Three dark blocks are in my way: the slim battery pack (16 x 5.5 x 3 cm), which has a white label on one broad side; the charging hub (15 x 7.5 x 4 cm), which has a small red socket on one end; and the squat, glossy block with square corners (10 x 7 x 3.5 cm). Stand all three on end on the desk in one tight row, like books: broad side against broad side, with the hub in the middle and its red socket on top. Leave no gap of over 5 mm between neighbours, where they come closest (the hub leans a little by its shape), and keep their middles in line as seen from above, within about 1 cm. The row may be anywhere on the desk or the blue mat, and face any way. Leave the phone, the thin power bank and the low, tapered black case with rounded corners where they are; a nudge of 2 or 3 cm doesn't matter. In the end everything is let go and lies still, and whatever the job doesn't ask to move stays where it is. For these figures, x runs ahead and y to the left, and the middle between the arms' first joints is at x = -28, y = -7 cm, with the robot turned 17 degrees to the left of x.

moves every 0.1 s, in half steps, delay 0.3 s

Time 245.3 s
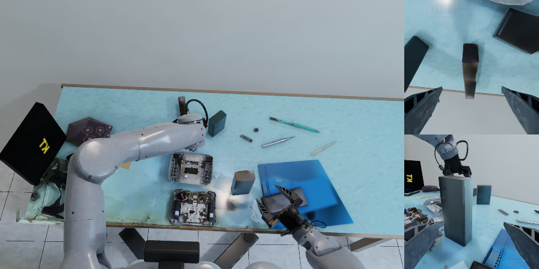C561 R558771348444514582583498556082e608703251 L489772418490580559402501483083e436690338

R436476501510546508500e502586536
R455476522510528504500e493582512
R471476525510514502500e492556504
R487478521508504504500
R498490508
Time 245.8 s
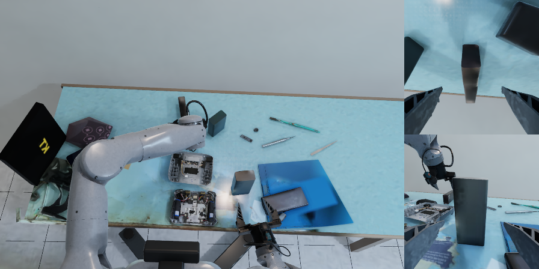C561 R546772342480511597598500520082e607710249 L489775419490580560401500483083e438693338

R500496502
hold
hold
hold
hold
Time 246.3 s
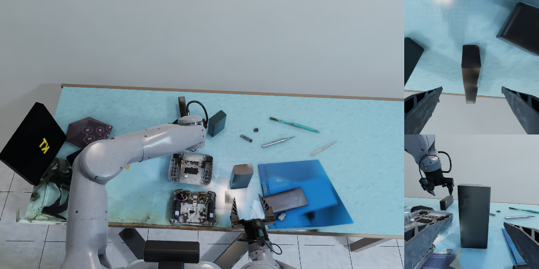C561 R543769345484507598599500516082e607716249 L489776419490580560401500483083e438693338

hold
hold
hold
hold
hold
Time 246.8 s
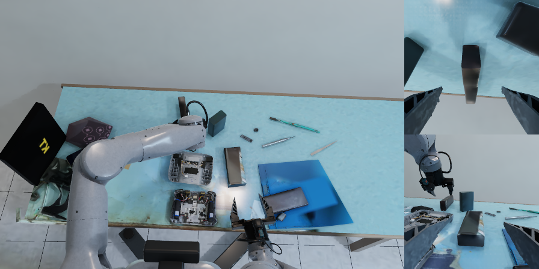C561 R543768345484507598599500516082e607716249 L489776419490580560401500483083e438693339

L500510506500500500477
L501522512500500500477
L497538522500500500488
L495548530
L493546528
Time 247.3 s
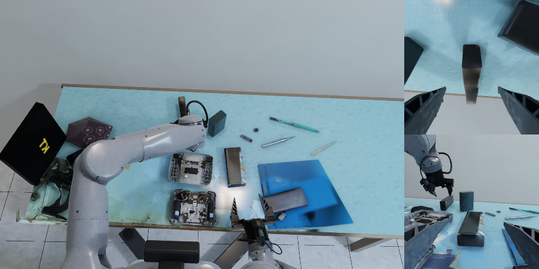C561 R543768345484507598599500516082e607716249 L489777420490579560401500483067e439694339

L495538524
L495526518
L495520512
L498510506
hold
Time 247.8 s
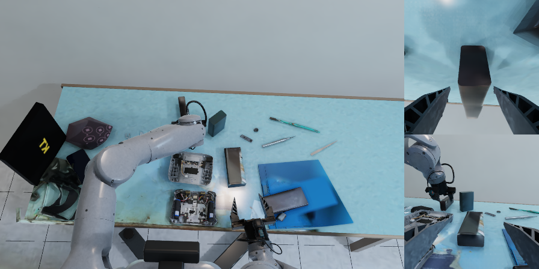C561 R543768345484507598599500516082e607716249 L488787427490579560401500484060e444702339

hold
hold
hold
L500500500500500500460
L500500500500500500460
L500500500500500500460
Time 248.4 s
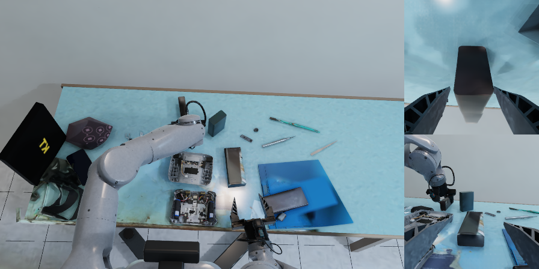C561 R543768345484507598599500516082e607716249 L487789428490579560401500483060e445704339

L500500500500500500472
L500500500500500500472
L500500500500500500472
hold
hold
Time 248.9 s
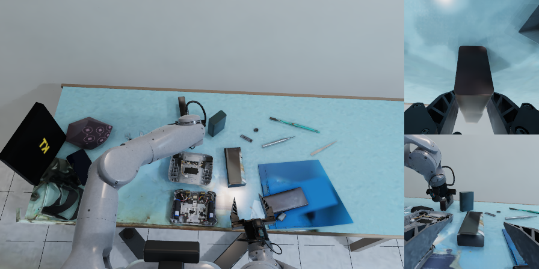C561 R543768345484507598599500516082e607715250 L488789428490579560401500483029e445703339

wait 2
R505498514496500498500 L500480500
R507498526490498498500 L500462500
R508490548484494497500 L496426492494488496490
R511488564476492495500 L491400486490474494490
R509490574468492493500 L489400474484460491490
R522486579466496492500 L486416461475448487490
R518476581466496492500 L486430455473444483490
R510476582463498490500 L486436457475442481490
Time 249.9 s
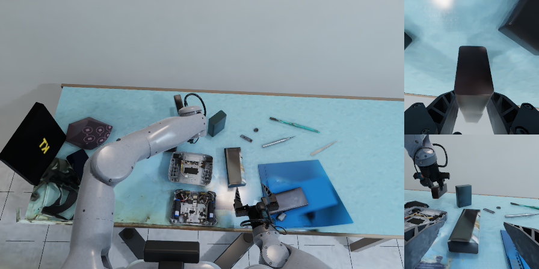C561 R546768356481524595598501519082e609708258 L485777423484585551404500470029e444697339

R495478572463498490500 L484444457477442477490
R483482565461498488500 L486446457479442475490
R476488555459500486500 L488450462481442471490e482468497
R470490551459500486500 L493454472483442469490e476468495
R468496543457500488500 L490458490489442470490
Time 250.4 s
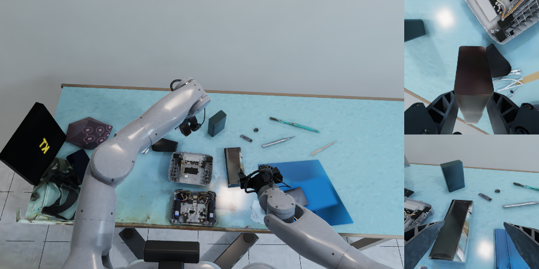C561 R549769373484561578598502518082e609704269 L481763410481597517432499427029e446693338

R468500539457502488500 L498464496488442464490
R468502537457502488500 L514470509492444458490
R468504537456502490500 L521476519494444458490
R472510537456504490500 L530484533498446456490e458506498
R474514535458504490500 L538488544504448456490e456514498
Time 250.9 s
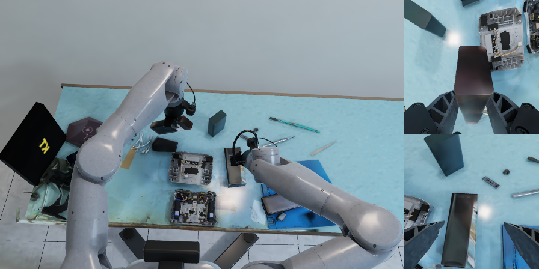C561 R542770382492589545599502514082e599688299 L481754404508600499479501402029e439689338

R477520531466502492500 L539498558508450460490
R483524529472500493500 L551500564510452456490
R491524518480500497500 L557506567512456457490
R497520514488500497500 L559506569514456457490
R500512506494500498500 L559514567518456459490
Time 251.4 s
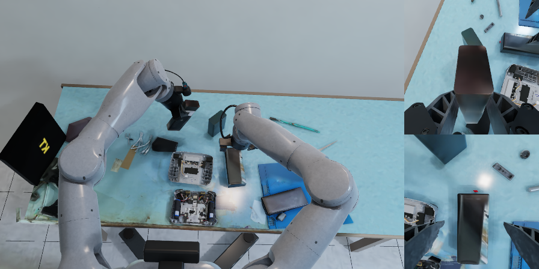C561 R536773389499600508599501510082e579681321 L491752417543589516529503404029e429695338

R500506502 L559522563520458463490
L544540540515472473490
L535554520509486484490e516546493
L518546509504494492490e512522497
Re490488500 L506534502
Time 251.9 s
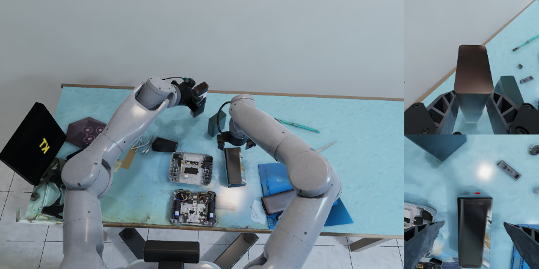C561 R535776391500600500599500510082e571683327 L503757436556566550565502424029e427713337

Re490488500 L502510502
R504496504 L504498500
R500496504 L504490500
L504490500
L504490500
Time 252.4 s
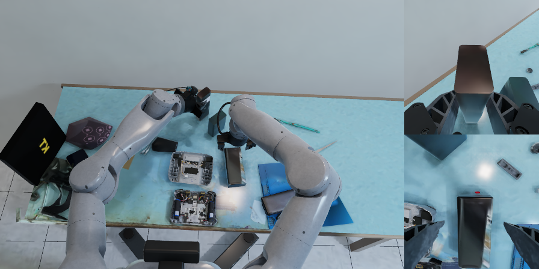C561 R535777391500600500599500510082e570682327 L506767438556563554569501428029e430720336

L504490502
L502492502
L502492502
L504490502
L504490502
L504490500
L504490500
L504490502
L502492502
L502492502
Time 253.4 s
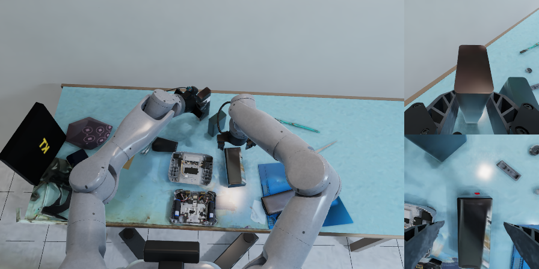C561 R535776391500600500599500510082e570682327 L506767437556562554569501427029e430720336

L502490502
L502490502
R502512498 L506494502
R502526498 L510498502502502496490
R502548496 L510502500
R500564496 L506508500
R500560496 L504504502
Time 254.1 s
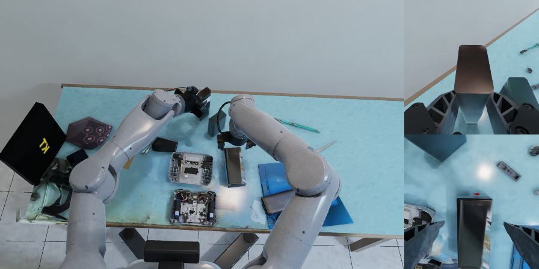C561 R535777391500600500599500510082e570683327 L506767437557562554569501427029e430720336

R500550496 L504502500
R498536498 L504498500
R498528496e488508507 L504496500
R498514498e488500505 L504496500
R502504500 L504496500
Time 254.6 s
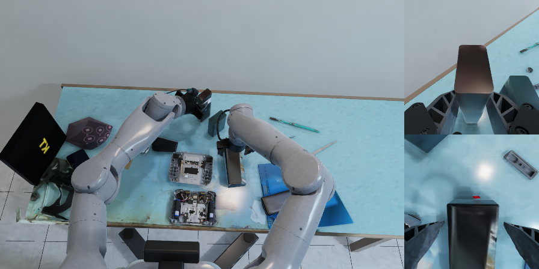C561 R536790391500600500599500510082e569689329 L507769438557561554568500427029e431721336

L502496500
L502496500
L502496500
L502496500
L502496500
L502496500
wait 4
R500500500500500500460 L502500500
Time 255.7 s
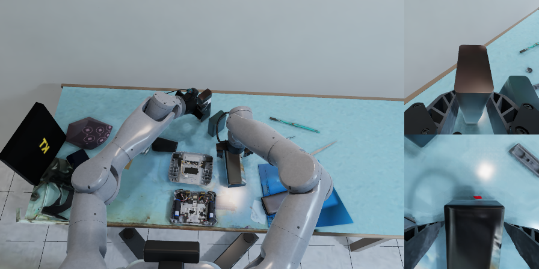C561 R535792391500600500599500510082e568690330 L507769437558561554568500427029e431721336

R500500500500500500460 L502502500
R500500500500500500460
R500500500500500500460
R500500500500500500460
R500500500500500500460
hold
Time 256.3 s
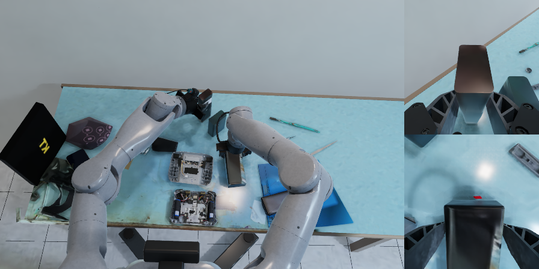C561 R535792391500600500599500510066e568690330 L507769437558561554568500427029e431721336

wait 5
R500486500504500500490 L498502500500500500540
R500470502510500502490 L498502500500500500540
R500440508522498503490 L498502500498500500536
R499418514532496505490 L498504500498500500516
R491408522540490508490
R487408529544486510490
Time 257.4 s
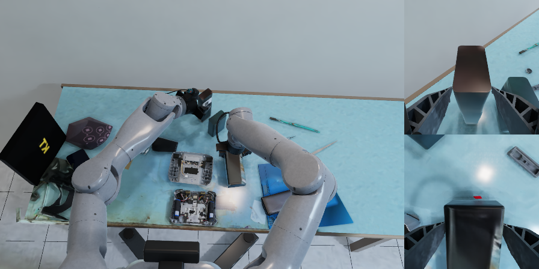C561 R535789391500600505599499511066e571687328 L507769438558561554568500427062e431721336

R483412533545482514490 L489490488
R482416535545480514490 L481480479
R484418537545482516490 L458460464
R482420537543482518490 L444450450
R486422539543482520490 L429446441
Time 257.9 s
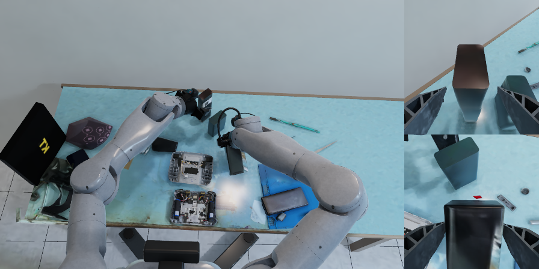C561 R532769398490591541597500524066e585680316 L506768436558561554568500427071e428721335

R486422541543482522490 L425452433
R486424541541482524490 L433464439
R484426541541480524490 L442472449
R486432541539482526490 L460482464
R488434545539482528490 L471488477e465480480
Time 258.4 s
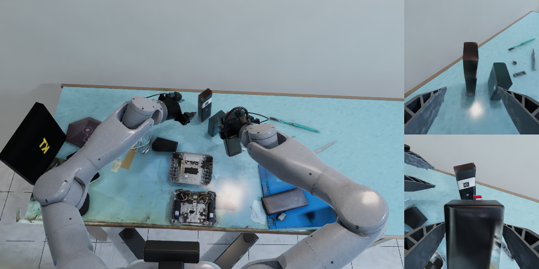C561 R527750408467565568591502542066e595683306 L492756423558561554568500427071e407720328

R486446547539482528490 L487496487e482480491
R484456547537482528490 L492500496
R478488541529484525490
R478510539525486521490
R481520527515490513490
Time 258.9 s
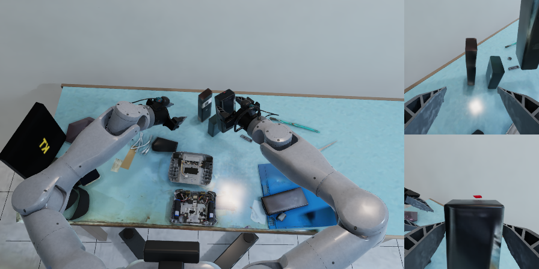C561 R522733418441526577580504560066e596689306 L484752416558561554568500427071e397717322

R487516519508494510490
R492500510506498506490
R498494506 Le496488500
R498488504 Le498488500
R498488502
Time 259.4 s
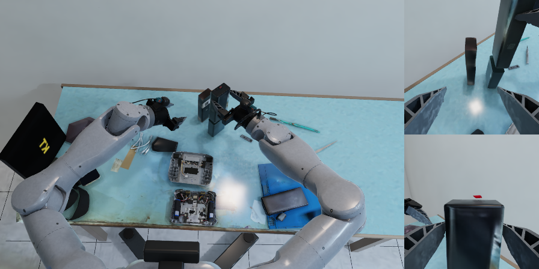C561 R518736425432506573573505568066e591697315 L484752416558561554568500427071e397717322

R498488502
R500488502
R500488502
R500488502
R500488502
R500488504
R500490502
R500494502
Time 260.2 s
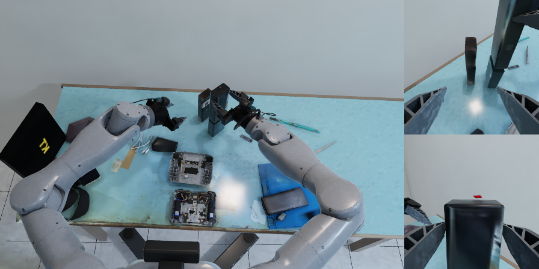C561 R517736425432505573573505568066e590698315 L484752416558561554568500427071e396716322

R500494502
R500494502
R500494502
R500494502
R500496502
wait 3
R494498506
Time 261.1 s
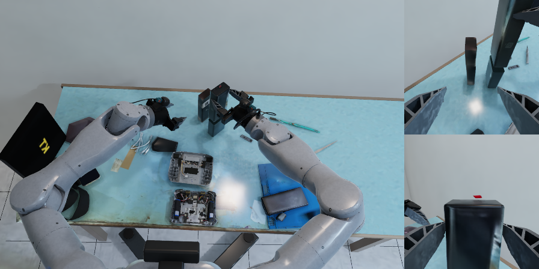C561 R517735425432504573573504568066e590698316 L484752416558561554568500427071e396716322

R491500514500498502490
R481502521
R473506525
R471508523
R475510519
R484516511
R490518506
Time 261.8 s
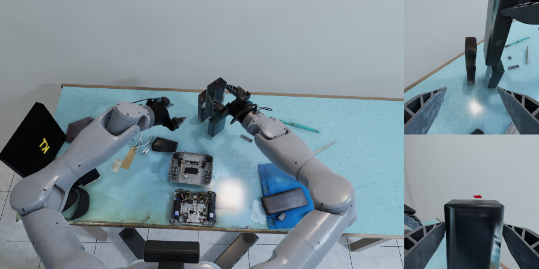C561 R514735430432503573573505568066e586699319 L484752416558561554568500427071e396716322

R496520502
R498522500
R498526498
R500532498
R500540498
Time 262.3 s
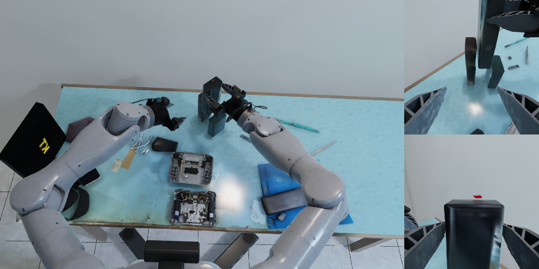C561 R511738433431503573573505568066e583701322 L484752416558561554568500427071e396716322

R500546498
R500556496
R500562496
R500566496
R500564496
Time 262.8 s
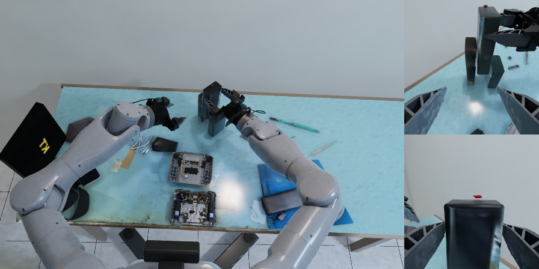C561 R511745433431503573573505568066e581705324 L484752416558561554568500427071e396716322

R500558496
R500554496
R498542496
R498532496
R498522498
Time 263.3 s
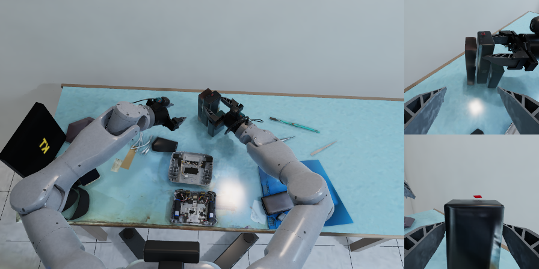C561 R512759433431503573573505568066e577713325 L484752416558561554568500427071e396716322

R498520500
R498514498
R498508498
hold
hold
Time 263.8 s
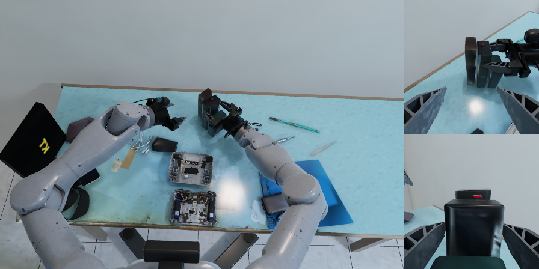C561 R512765432431503573573505568066e575717326 L484752416558561554568500427071e396716322

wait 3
R500502498500500500517
R500502498500500500517
R500504498498500498514
R500508498
R502508498
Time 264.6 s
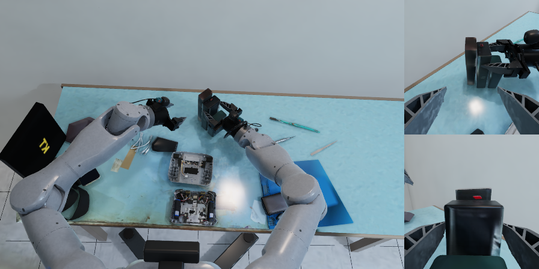C561 R511765432431503573573505568074e574717326 L484752416558561554568500427071e396716322

R504510496
R504512496
R504510498
R502510498
R511508487
